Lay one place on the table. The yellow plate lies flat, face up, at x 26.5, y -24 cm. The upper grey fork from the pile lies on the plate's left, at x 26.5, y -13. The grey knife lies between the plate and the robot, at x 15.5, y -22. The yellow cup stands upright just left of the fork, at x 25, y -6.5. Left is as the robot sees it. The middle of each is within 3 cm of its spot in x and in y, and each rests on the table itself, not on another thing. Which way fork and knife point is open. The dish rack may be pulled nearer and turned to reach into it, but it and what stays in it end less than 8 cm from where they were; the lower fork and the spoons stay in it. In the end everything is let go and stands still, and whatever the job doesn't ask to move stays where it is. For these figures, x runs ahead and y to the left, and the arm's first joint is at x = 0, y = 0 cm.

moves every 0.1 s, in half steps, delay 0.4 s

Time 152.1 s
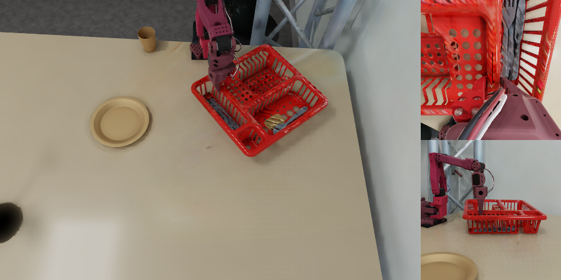C563 R512672377500600495418497443018

R503498522499510498490
R503498524499514498490
R503498524499512498490
R500498515500508500490
R502500512500506500490
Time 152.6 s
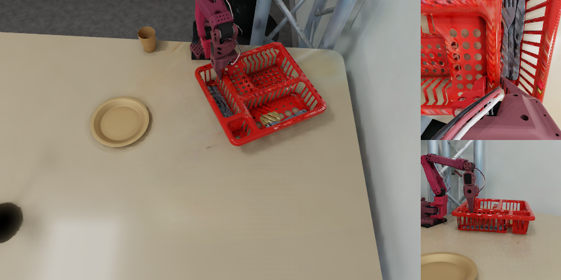C563 R515672388501600494407499462018

R502500514502508499490
R502498514500508500490
R502498514499508498490
R502498514499508498490
R501500510
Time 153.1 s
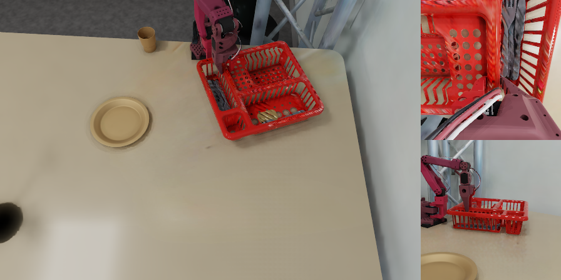C563 R515672392501600494404500471018

R499500504
hold
hold
hold
R499498504
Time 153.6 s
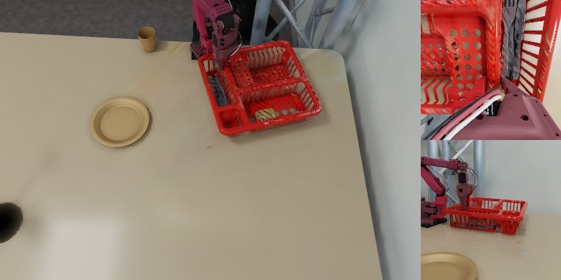C563 R516672395502600495403500477018

R497500509
R497500511
R497498509500498500490
R497498505500498500514
R499500503500498500513
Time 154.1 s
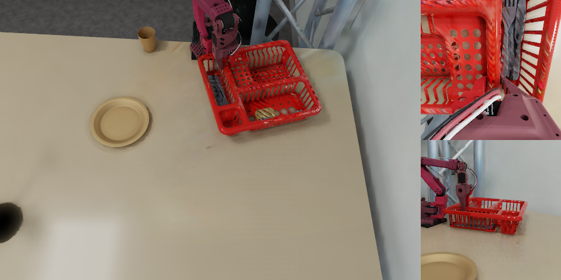C563 R516672396502600495403500477018

R501500502500498500510
hold
hold
hold
hold
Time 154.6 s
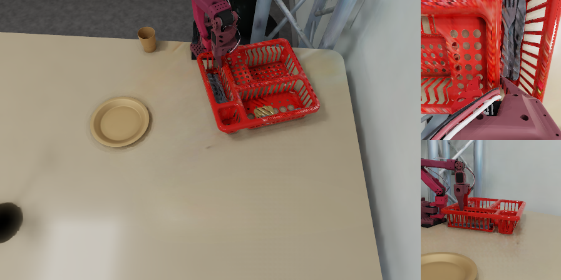C563 R515671398502600494403501477028

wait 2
R497494484501498502523
R494488468499496503523
R501490449498496501537
R508496439496498499525
R511500434496498499533
R510502432496498499522
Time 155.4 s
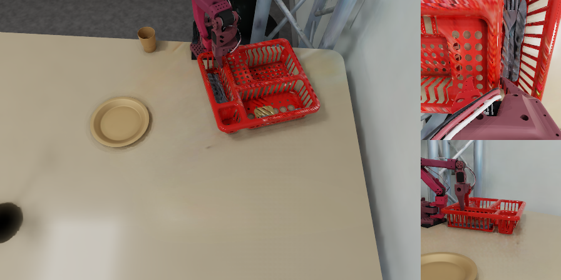C563 R516671397502600494403500474037

R505502456497500499513
R503506463497500499515
R505508456497500499512
R507508456497500499508
R504504472
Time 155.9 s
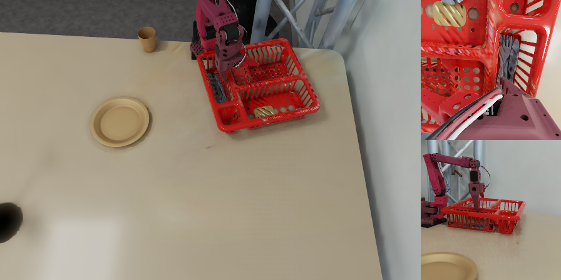C563 R518670383501600493405499470091

R501504477497502499510
R500504475497502499509
R500506475497500499507
R499504477
R498504480
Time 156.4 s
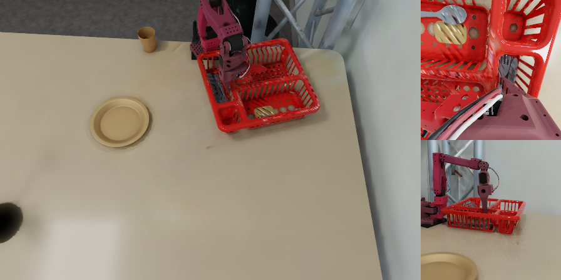C563 R520671376501600493405499468103

R498504480
R498504482
R499504484
R497502490
R494502495
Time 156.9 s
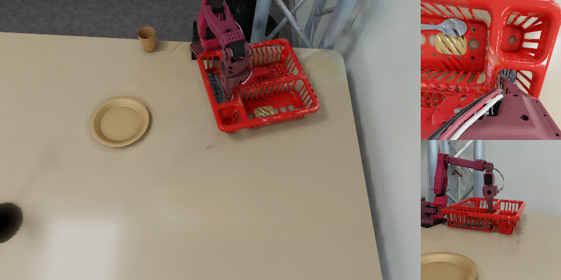C563 R521671371502600491405499467112

R493502498
R495502497
R494502495
R492502496
R497500497
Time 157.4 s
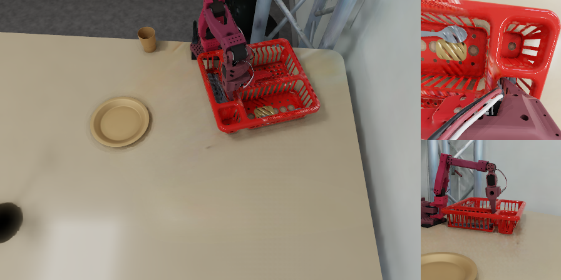C563 R522672368502600490405499467112

hold
hold
hold
hold
R497518499
R497534497
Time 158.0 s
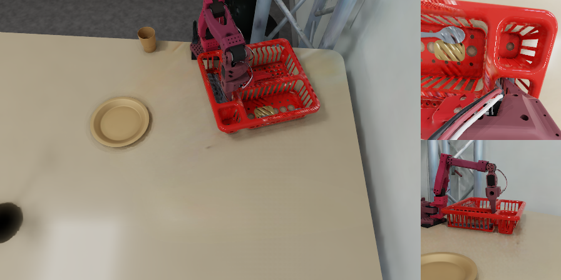C563 R521672368502600491405499468112

R497530497
R499522498
R501522497
R500516500
R499510504
R499510509
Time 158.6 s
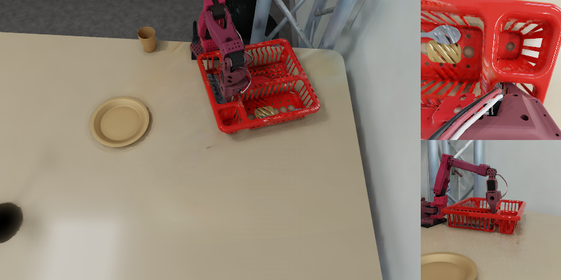C563 R521676367502600491405499468112

R498508513503500501500
R498504513
R499500509
R499502511502500499500
R500502513
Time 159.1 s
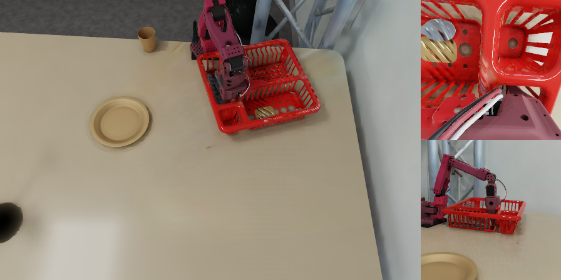C563 R520681368501600492405499468112

R499502511
hold
hold
hold
hold
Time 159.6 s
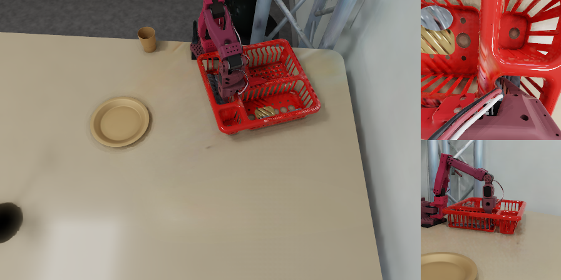C563 R519681371501600495405499468112

hold
R499500504
R499500509500498500500
R498500513
R498502515
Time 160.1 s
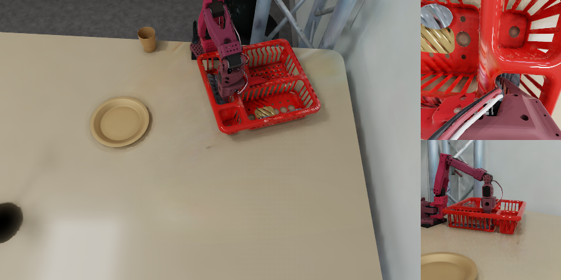C563 R519681372501600494405499468112

R499502509
hold
hold
hold
R501504502
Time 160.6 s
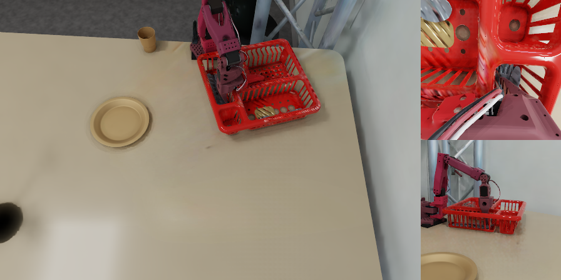C563 R518681374501600494405499468112

R500508500
R500512500
R500510500
R501508502
R499506503
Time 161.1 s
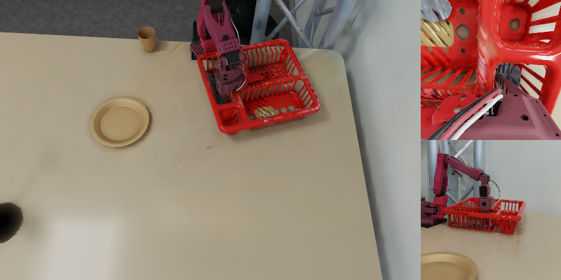C563 R518681374501600493405499468112

R499506503
R499506503
R499506504
R499504503
R499502503
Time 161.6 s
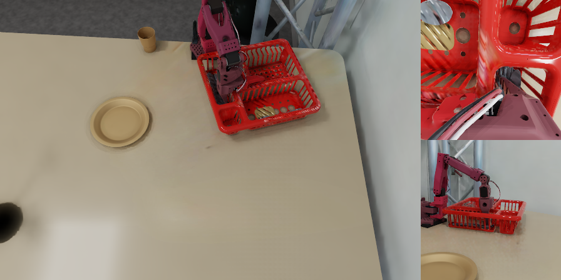C563 R519682373502600491405499468112

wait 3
R499502509
R497502516
R496502514
R496498508
R497498511
R497498511
